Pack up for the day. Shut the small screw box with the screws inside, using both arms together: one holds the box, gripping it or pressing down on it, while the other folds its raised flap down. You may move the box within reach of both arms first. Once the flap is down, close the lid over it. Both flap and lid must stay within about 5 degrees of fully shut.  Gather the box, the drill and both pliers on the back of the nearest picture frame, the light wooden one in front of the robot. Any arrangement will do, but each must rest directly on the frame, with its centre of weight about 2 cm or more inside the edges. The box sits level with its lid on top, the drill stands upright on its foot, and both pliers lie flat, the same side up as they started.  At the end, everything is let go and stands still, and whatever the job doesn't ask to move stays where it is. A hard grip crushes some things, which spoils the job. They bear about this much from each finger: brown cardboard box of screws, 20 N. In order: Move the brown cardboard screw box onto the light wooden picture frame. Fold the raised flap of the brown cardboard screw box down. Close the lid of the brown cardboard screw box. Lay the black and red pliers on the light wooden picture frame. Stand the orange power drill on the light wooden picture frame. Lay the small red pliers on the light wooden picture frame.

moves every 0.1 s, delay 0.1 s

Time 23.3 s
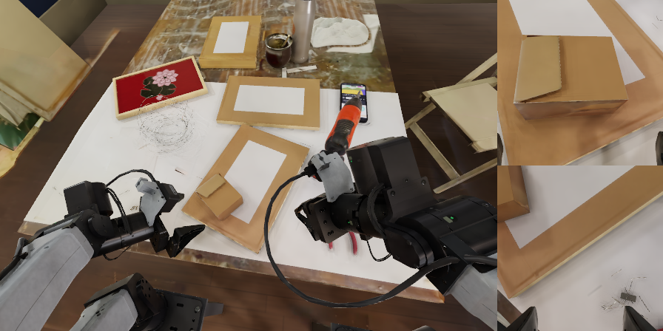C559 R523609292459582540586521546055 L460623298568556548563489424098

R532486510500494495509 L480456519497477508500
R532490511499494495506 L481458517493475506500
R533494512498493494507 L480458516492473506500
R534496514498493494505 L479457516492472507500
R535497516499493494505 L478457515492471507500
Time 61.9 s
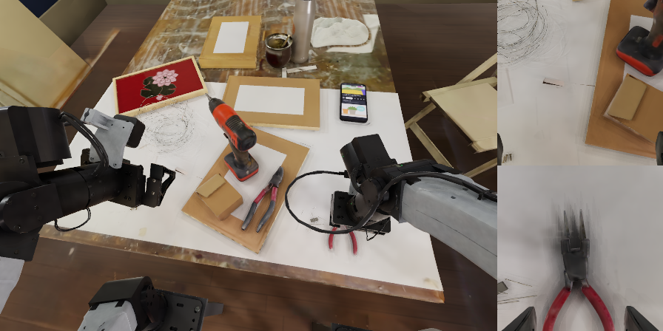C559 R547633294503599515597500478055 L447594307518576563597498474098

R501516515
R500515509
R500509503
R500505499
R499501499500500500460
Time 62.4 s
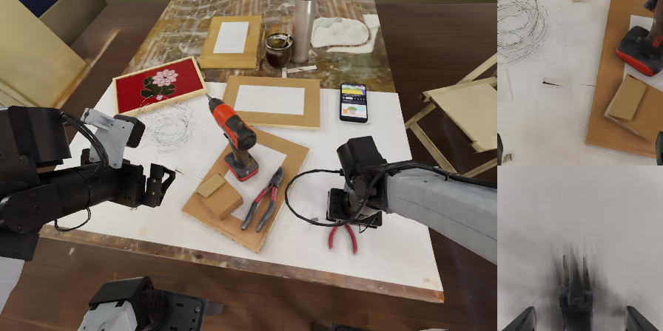C559 R548640299503599516598501478055 L447594307518576563597498474098

R499500500500500500460
R499500500500500500467
R499500500500500500481
R499500500500500500482
R499500500500500500483
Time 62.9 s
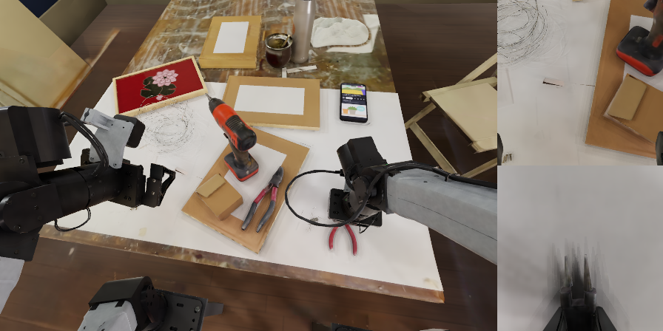C559 R548640299503599516598501478018 L447594307518576563597498474098

hold
R499493500
R499486500
R499476501
R499466506
R498462513506500501490
R497464516508500501490
R498473513507500501490
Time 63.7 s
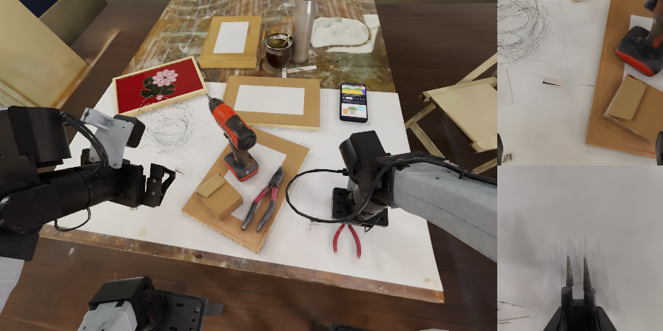C559 R548635296504599511598499478018 L447594307518576563597498474098

R498481510505500501490
R498484509505500501490
R498485509505500501490
R498485509505500501490
R498485509505500501490
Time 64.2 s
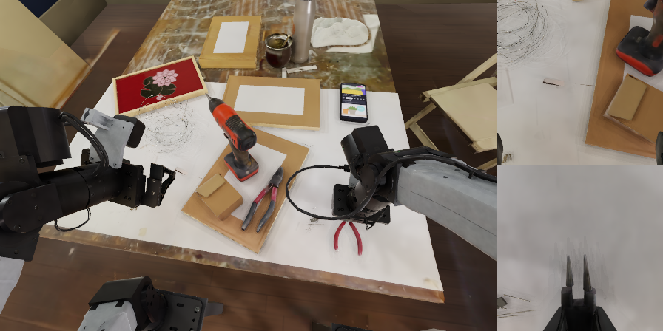C559 R548632297503599513598499478018 L447594307518576563597498474098

R498488508504500501490
R499493505
R499497502
hold
hold
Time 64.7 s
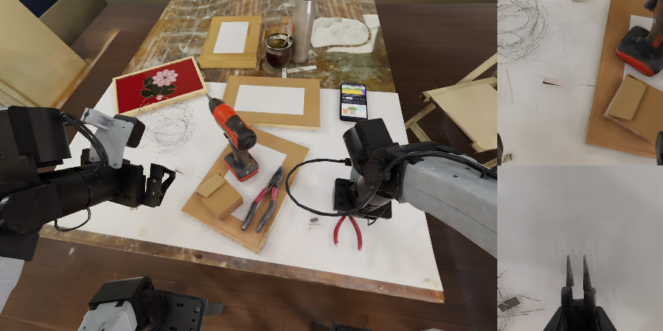C559 R548629299503599516598501478018 L447594307518576563597498474098

hold
hold
R494500508500494500490
R487499517500488500490
R481501525500482499490
R475506526498477499490
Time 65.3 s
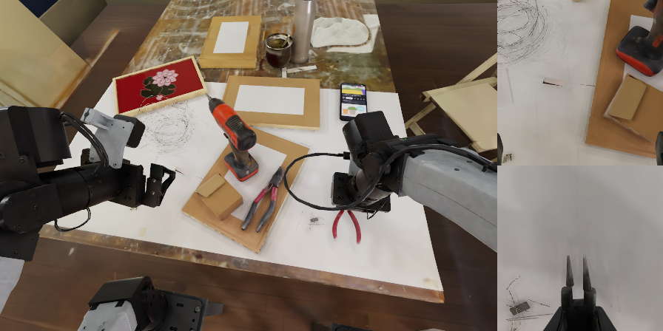C559 R546627303501598519598502483018 L447594307518576563597498474098

R473508526497474499490
R473507528497473499490
R474507527497473499490
R474508526497472499490
R474508525497472499490
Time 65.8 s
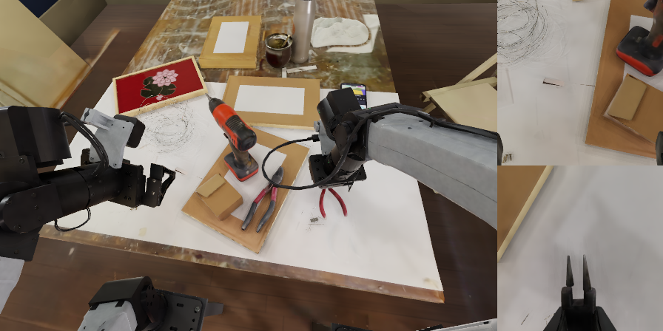C559 R536626316496598519599502513018 L447594307518576563597498474098

R473509525497472499490
R473509525497472499490
R473510525497471499490
R473510526497471499490
R472511526498471499490
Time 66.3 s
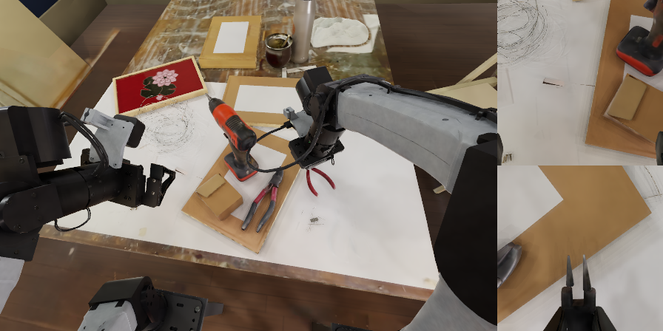C559 R526625328491598516590501544018 L447594307518576563597498474098

R472512526498471499490
R472512525497471499490
R471513526497471499490
R472513526498473500490
R479514517498479500490
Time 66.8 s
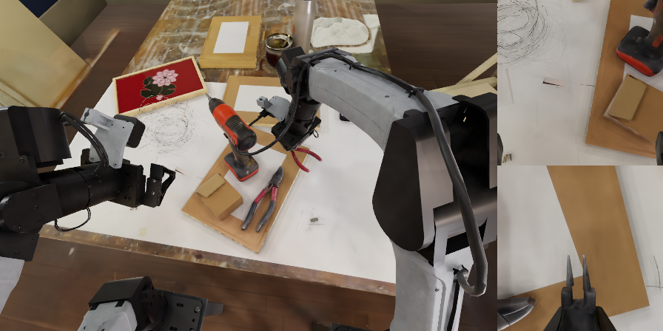C559 R516624341487598512571501570018 L447594307518576563597498474098

R482517513498481500490
R483519511497483499490
R483522511497484499490
R484523508497486500490
R489525503497490500490
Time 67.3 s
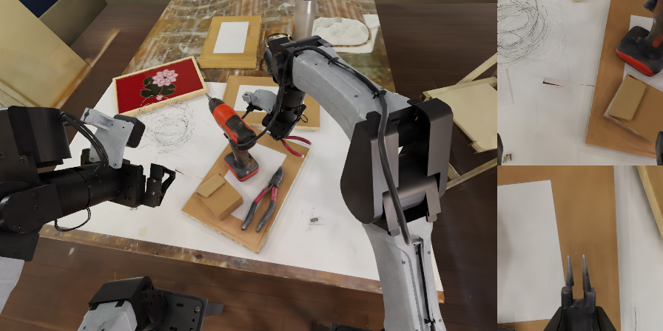C559 R510624348485598511555499583018 L447594307518576563597498474098

R492525499497494500490
R495526496496496499490
R495528496496497499490
R495531496495497499490
R496534494495497499490
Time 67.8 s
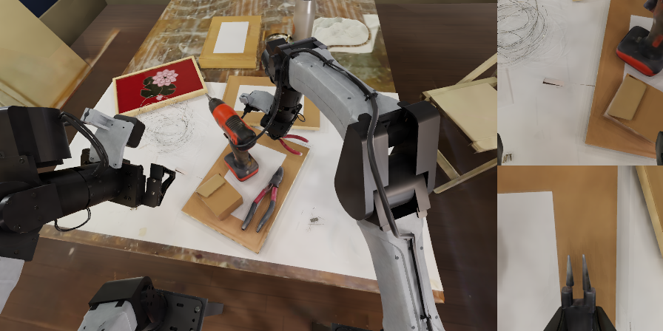C559 R509625350484598511552499586018 L447594307518576563597498474098

R496533493494497499490
R497529492494497499490
R497526491494497499490
R497526491494497499490
R497526491494498499490
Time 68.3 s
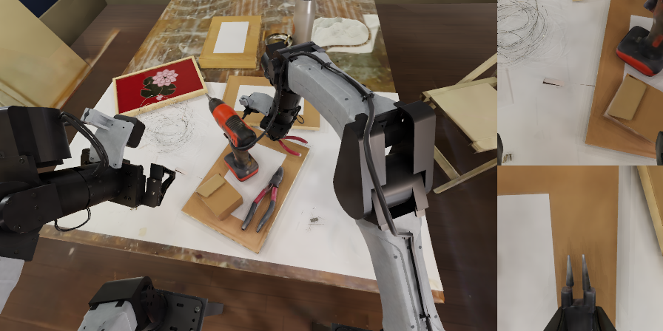C559 R508627350484598511551498586018 L447594307518576563597498474098

R497525491494498499490
R497522493495498499490
R498514496497499499490
R499505499
hold
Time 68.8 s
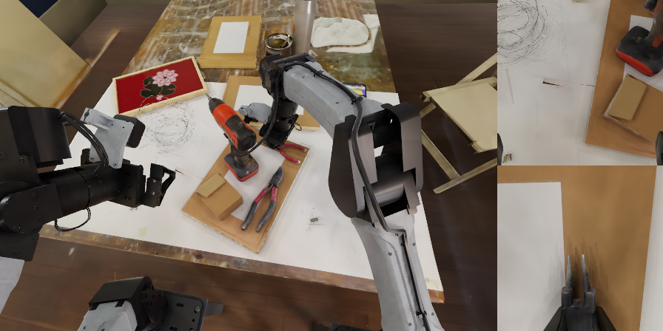C559 R508634348485599506549503587018 L447594307518576563597498474098

hold
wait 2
R500504500
R500509500
R501507499
R501504498
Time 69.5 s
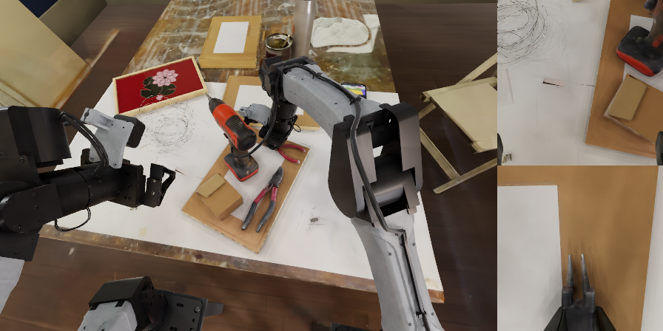C559 R507635348485599507549502587018 L447594307518576563597498474098

R501504498499500500516
R501504498499500500516
R501504498499500500513
R502503499
R502503499
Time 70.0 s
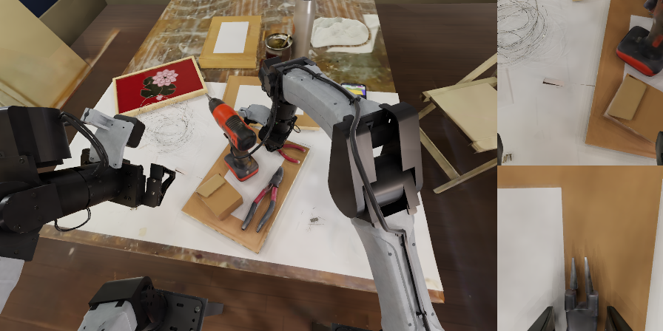C559 R507636348484599506549502587032 L447594307518576563597498474098

R502503499
R503492499
R502481499
R503468500
R501455506503501501500
R511458505507504503500
R522467500508506505500
R532470490508509506500
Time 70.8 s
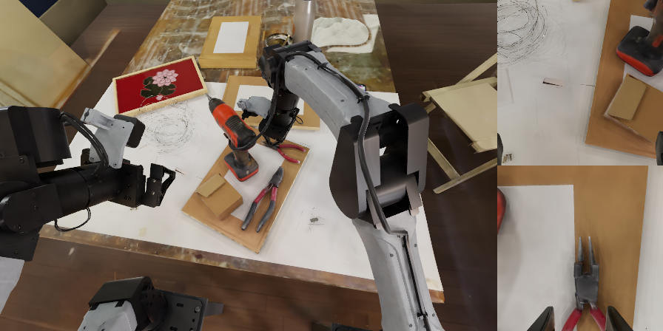C559 R508628346484599505549504587032 L447594307518576563597498474098

R539460491510512508500
R536455487512513510500
R530458481513514511500
R524462473511514511500
R520465470510515511500
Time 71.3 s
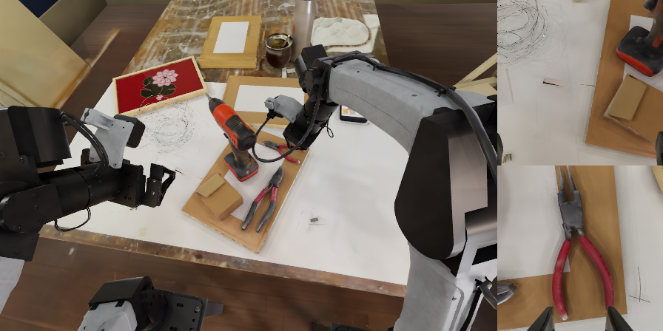C559 R520623340478596517559499581032 L447594307518576563597498474098

R517466470510515511500
R516467469511516511500
R515467468511516511500
R514468468510516511500
R513469468510516512500
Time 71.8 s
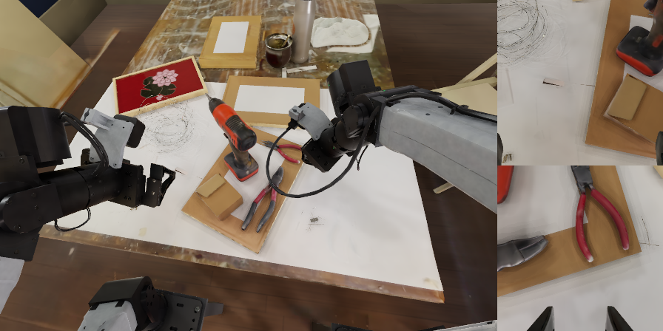C559 R527614324471589535573497568032 L447594307518576563597498474098

R511472470510516511500
R508477480507512509500
R507479484506511508500
R507482486506510507500
R508482485506510507500
